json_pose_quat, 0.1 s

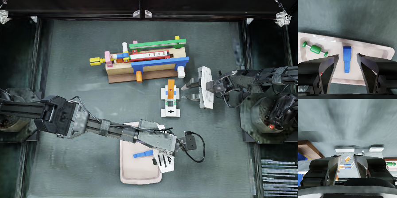R 90 -163 40, -1 64 -77, -100 1 1, 23. L -131 -47 38, -5 14 -99, -98 -22 1, 34. Camera -180 -17 993, 25 -1 -97, 1 -100 1
{"right": {"position": [0.090, -0.163, 0.040], "rotation": [0.238, -0.661, 0.668, 0.246], "gripper": 0.023}, "left": {"position": [-0.131, -0.047, 0.038], "rotation": [0.042, -0.778, 0.624, 0.063], "gripper": 0.034}}

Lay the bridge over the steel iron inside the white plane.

{"left": {"position": [-0.132, -0.043, 0.021], "rotation": [0.051, -0.776, 0.625, 0.068], "gripper": 0.035}}
